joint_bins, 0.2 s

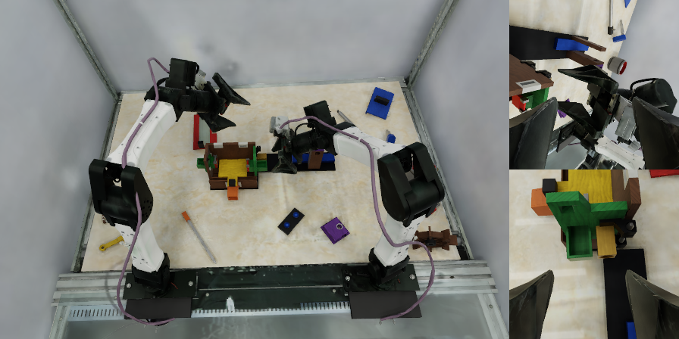R joints 24 102 67 -17 -51 -44, 338 -31 120, 6 88 -48, 100 -7 -2, 75. L joints -16 104 98 -41 33 -58, 417 70 250, 42 -67 -61, 28 -54 79, 75. Camera -194 7 963, 51 2 -86, -2 -100 -4

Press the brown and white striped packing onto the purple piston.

128 128 128 127 127 127 211 128 128 128 128 128 128 210
